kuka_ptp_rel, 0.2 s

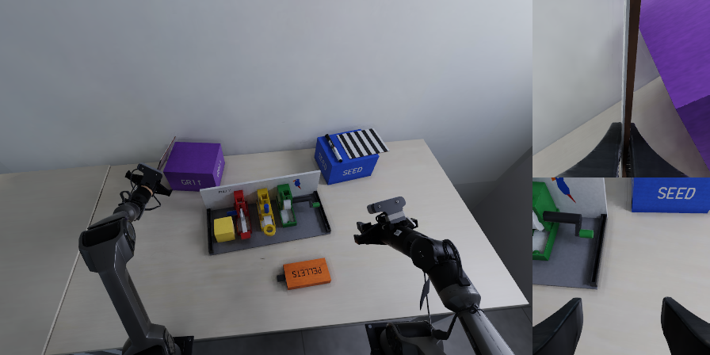R joints -1 53 -35 18 33 -24, 265 -268 206, 69 15 -70, 21 -98 -1, 58. L joints 18 133 -80 41 -32 4, 589 424 89, 94 -3 -35, -22 -83 -51, 4. Camera -77 17 874, 62 -1 -79, -6 -100 -3

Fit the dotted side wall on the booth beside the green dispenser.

R: GRIP(58.9)
L: PTP_REL {A1 -0.07, A2 -0.02, A3 0.02, A4 -0.07, A5 0.06, A6 0.03}
L: GRIP(0.0)
